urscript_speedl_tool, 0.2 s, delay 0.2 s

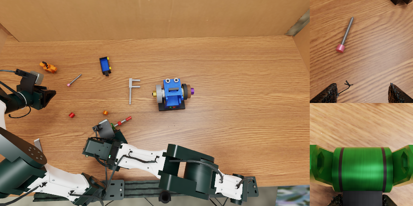R -183 767 149, -26 80 54, 87 -5 50, 26. L -422 641 301, 31 71 63, 92 -6 -39, 40. Camera 785, 1 93 37, 100 -1 0

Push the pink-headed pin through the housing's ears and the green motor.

speedl(in_tool([0.000, 0.000, 0.000, 0.00, 0.00, 0.00]), a=5) # right
rq_move(255) # right
speedl(in_tool([-0.070, -0.074, 0.095, -0.17, 0.20, 0.18]), a=5) # left
rq_move(150) # left
